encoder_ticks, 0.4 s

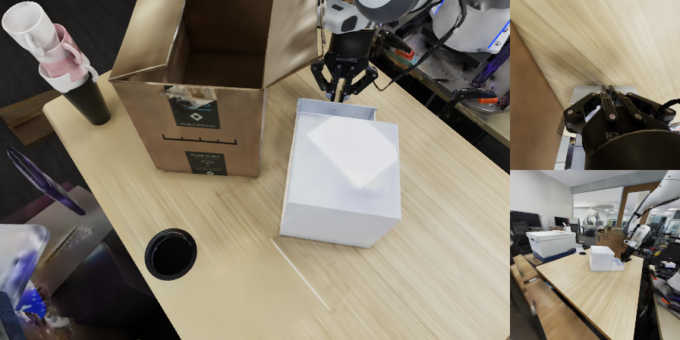R joints 40 14 -45 -154 92 156 -130, 389 -57 36, 26 21 -94, -64 77 0, 13. Camera 819 174 620, -30 -34 -89, -75 66 0
2507,2208,1540,294,3096,3828,571,13

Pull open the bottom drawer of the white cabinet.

2504,2192,1528,276,3066,3840,578,32
